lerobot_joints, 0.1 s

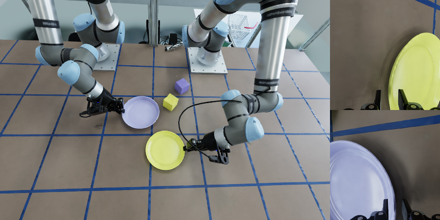R joints 85 -77 133 -147 -65 -5, 434 -160 40, 0 42 -91, 0 -91 -42, 22. L joints -82 -125 -102 -49 53 9, 629 172 36, 1 -62 -79, 0 -79 62, 26. Camera 814 22 708, -50 6 -86, 2 100 6
{"right_j1.pos": 85.2, "right_j2.pos": -76.7, "right_j3.pos": 133.0, "right_j4.pos": -147.2, "right_j5.pos": -64.8, "right_j6.pos": -4.6, "right_grip.pos": 25, "left_j1.pos": -81.6, "left_j2.pos": -124.9, "left_j3.pos": -101.8, "left_j4.pos": -48.7, "left_j5.pos": 52.6, "left_j6.pos": 9.0, "left_grip.pos": 29}

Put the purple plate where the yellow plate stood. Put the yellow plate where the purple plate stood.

{"right_j1.pos": 85.9, "right_j2.pos": -74.6, "right_j3.pos": 133.2, "right_j4.pos": -149.5, "right_j5.pos": -64.8, "right_j6.pos": -4.0, "right_grip.pos": 25, "left_j1.pos": -82.3, "left_j2.pos": -126.1, "left_j3.pos": -101.9, "left_j4.pos": -47.2, "left_j5.pos": 52.6, "left_j6.pos": 8.2, "left_grip.pos": 30}
